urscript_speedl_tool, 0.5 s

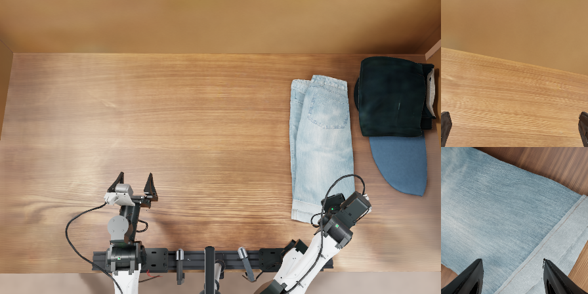R 388 1251 167, 30 86 42, 44 27 -86, 44. L -239 1198 244, 11 9 99, 97 -25 -8, 93. Camera 1388, 1 96 27, 100 -1 0

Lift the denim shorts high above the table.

speedl(in_tool([0.010, 0.081, 0.046, -0.38, -0.38, 0.43]), a=5) # right
rq_move(159) # right
speedl(in_tool([0.000, 0.000, 0.000, 0.00, 0.00, 0.00]), a=5) # left
rq_move(0) # left
